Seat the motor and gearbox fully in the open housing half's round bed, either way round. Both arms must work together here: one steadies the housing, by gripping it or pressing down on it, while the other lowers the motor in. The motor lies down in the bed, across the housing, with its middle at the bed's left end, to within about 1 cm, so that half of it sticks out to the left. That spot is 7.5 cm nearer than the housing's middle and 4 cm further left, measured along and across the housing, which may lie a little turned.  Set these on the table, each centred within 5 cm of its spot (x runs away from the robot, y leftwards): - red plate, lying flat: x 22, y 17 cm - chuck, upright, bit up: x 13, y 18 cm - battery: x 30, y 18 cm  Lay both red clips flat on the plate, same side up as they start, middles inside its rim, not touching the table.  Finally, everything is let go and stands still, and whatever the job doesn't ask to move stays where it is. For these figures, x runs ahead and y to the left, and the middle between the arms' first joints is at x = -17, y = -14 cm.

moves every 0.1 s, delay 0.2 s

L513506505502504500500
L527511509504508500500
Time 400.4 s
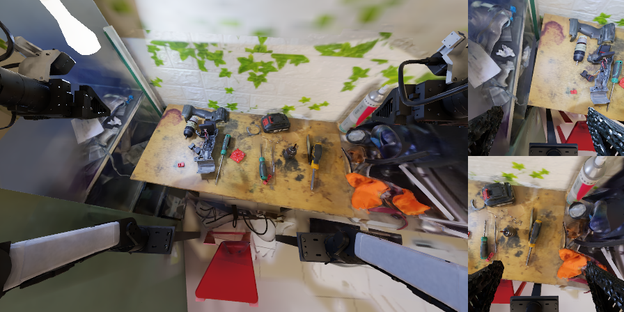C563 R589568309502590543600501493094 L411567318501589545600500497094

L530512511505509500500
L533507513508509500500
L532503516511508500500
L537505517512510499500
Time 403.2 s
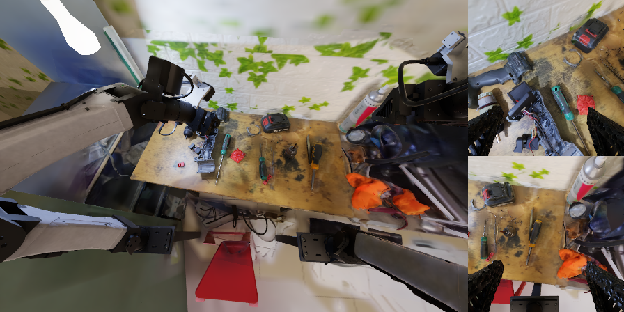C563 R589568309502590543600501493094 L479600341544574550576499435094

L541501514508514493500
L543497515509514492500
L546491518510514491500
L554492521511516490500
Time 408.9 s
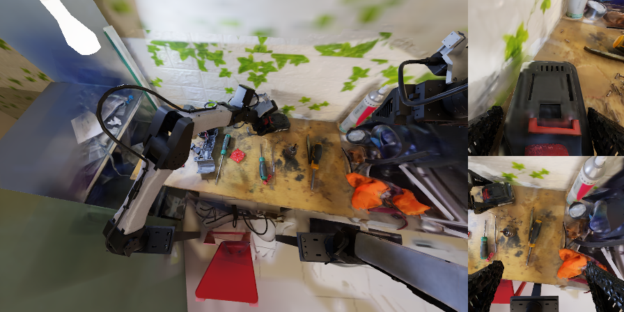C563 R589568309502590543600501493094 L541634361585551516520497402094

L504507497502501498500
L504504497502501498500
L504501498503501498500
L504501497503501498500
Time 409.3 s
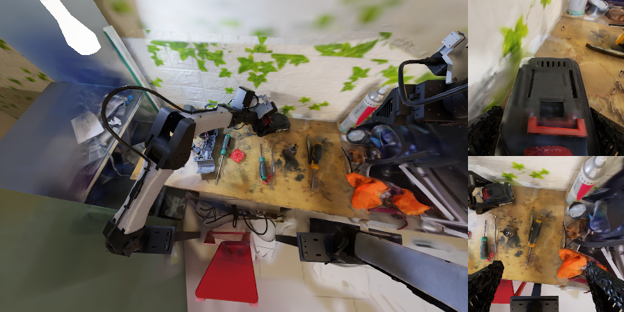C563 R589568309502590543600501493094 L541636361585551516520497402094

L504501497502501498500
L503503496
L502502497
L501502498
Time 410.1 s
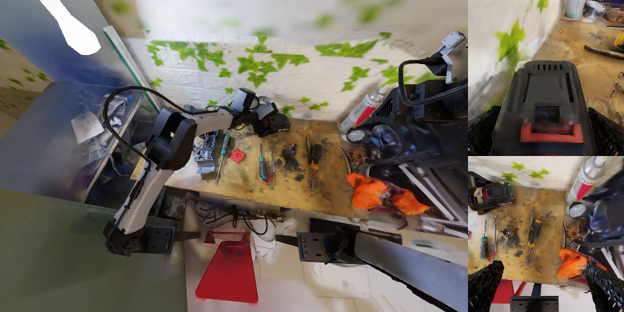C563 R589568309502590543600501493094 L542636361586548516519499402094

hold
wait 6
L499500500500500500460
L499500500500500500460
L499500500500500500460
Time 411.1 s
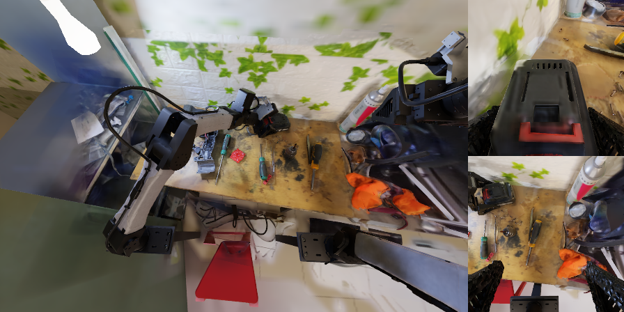C563 R589568309502590543600501493094 L542636361586548516519499402080

L499500500500500500460
L499500500500500500460
L499485500
L499470500
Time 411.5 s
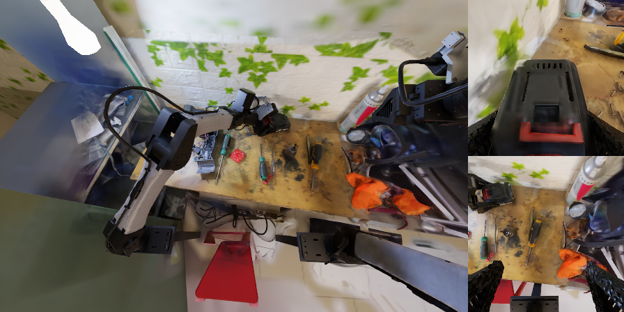C563 R589568309502590543600501493094 L542636361586548516519499402080

L499447500
L499425500
L499427500
L500430501
L499409503505498495490
L501410505507498494490
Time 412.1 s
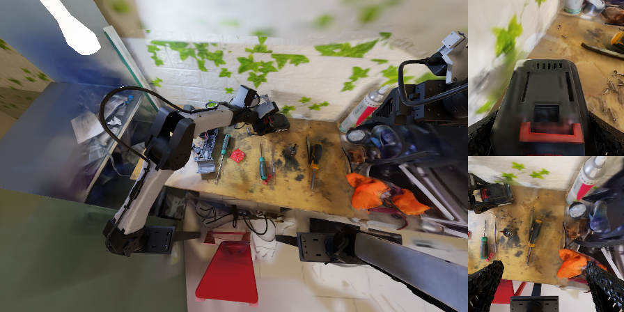C563 R589568309502590543600501493094 L541635359583554512519493402080

L503413506509499492490
L507417511512499489490
L509420513513499488490
L510420513514499488490
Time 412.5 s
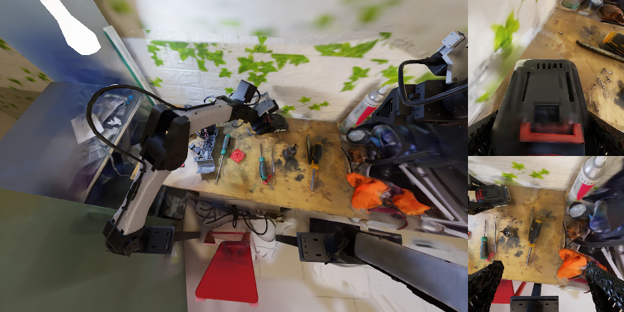C563 R589568309502590543600501493094 L538632357580560509520489403080

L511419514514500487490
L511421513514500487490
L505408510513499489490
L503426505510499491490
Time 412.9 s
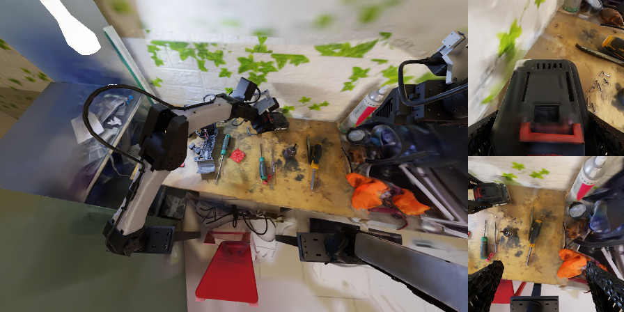C563 R589568309502590543600501493094 L539626359581557512521491403080

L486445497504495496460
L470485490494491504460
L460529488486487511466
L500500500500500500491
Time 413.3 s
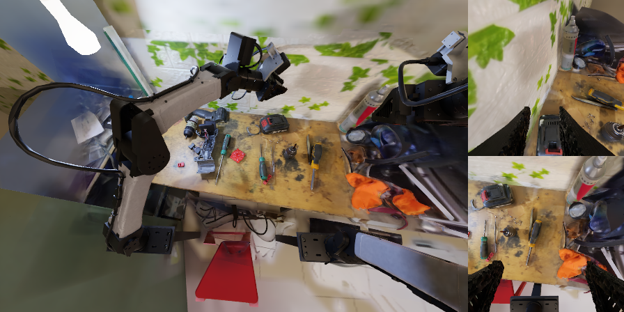C563 R589568309502590543600501493094 L540581359591535523521509403010

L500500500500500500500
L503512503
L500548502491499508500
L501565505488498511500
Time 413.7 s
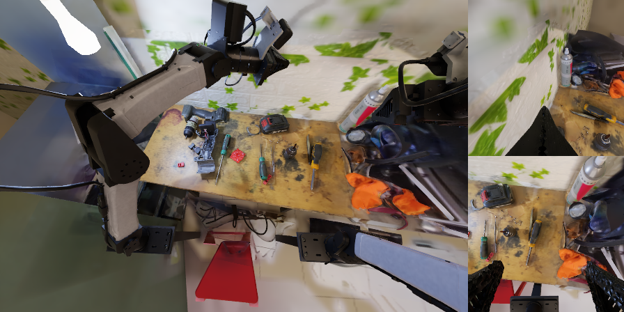C563 R589568309502590543600501493094 L537562355594524526522517404000

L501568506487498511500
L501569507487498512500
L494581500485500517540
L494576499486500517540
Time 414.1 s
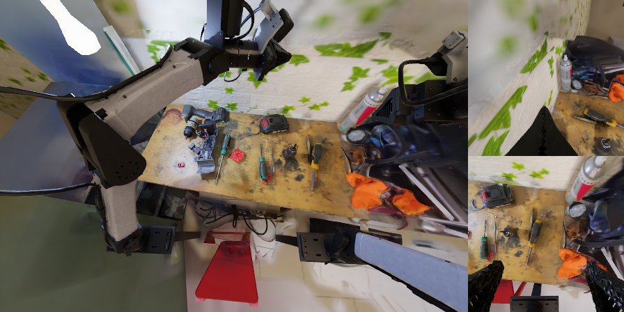C563 R589568309502590543600501493094 L537561355594523525522517404000

L487581492485501521540
L487568492488502518540
L481571487488503522534
L476570483488504524514
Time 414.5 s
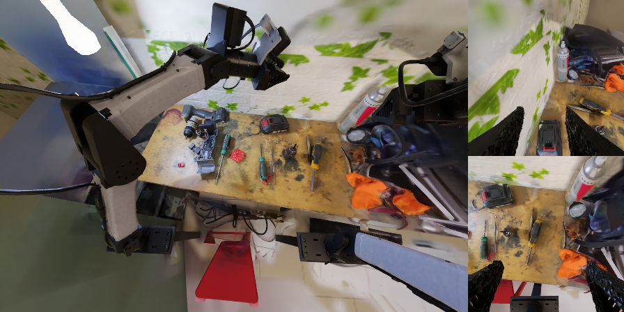C563 R589568309502590543600501493094 L536573353591534522519512403068

L474565482489505523500
L470567479489505525500
L467567477489506526500
L468561478490505524500
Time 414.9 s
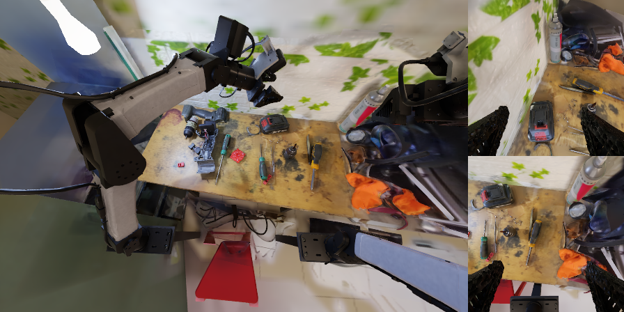C563 R589568309502590543600501493094 L532584349586549515513509401081

L466562477491505526500
L464564475491506527500
L465559476491505526500
L464561473491506527500
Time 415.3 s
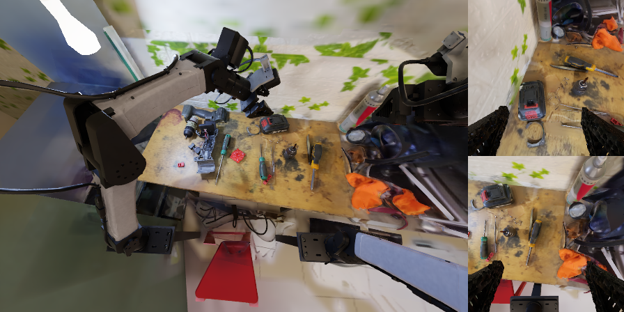C563 R589568309502590543600501493094 L527594344578562509505507400081

L462564471491507528500
L464562471491507527500
L462563469491507528500
L461564468492508529500
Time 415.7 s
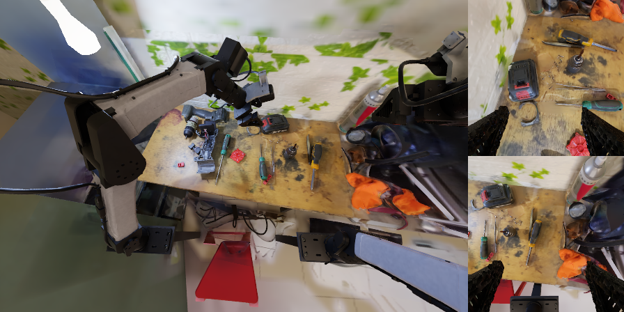C563 R589568309502590543600501493094 L520603340567574504499507400081

L464561468492508527500
L464560466492509528500
L466557465493509527500
L465556466492509527500
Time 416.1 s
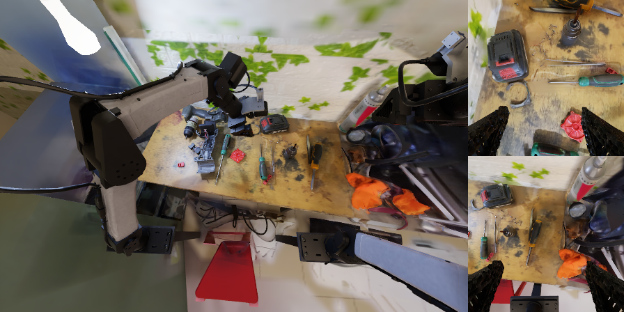C563 R589568309502590543600501493094 L514612336554584501493506400081

L468549469492507524500
L470544472492506522500
L470544473492505521500
L470543472491505520500
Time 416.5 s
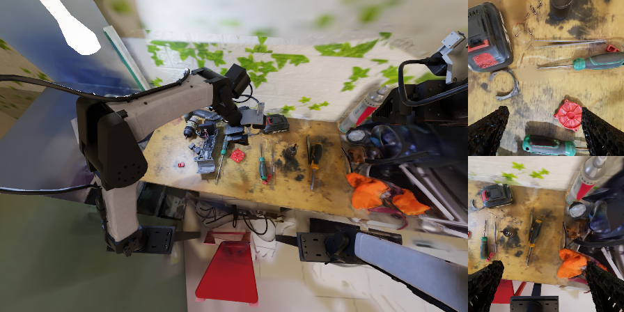C563 R589568309502590543600501493094 L510619332543590501487507401081

L471541472491505519500
L473537474491505518500
L474536474491505518500
L474535474491505517500
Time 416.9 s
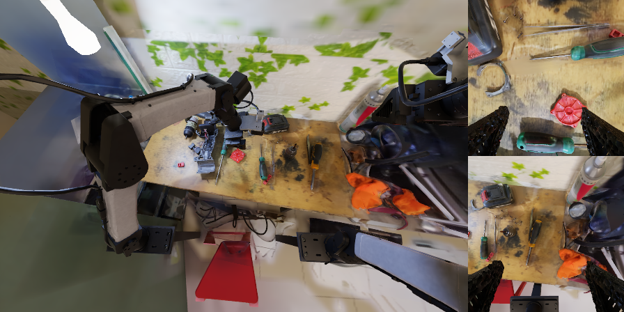C563 R589568309502590543600501493094 L508623330537593500484506401081

L473537473491505518500
L473536473490504518500
L475532475491504516500
L476530476490503515500
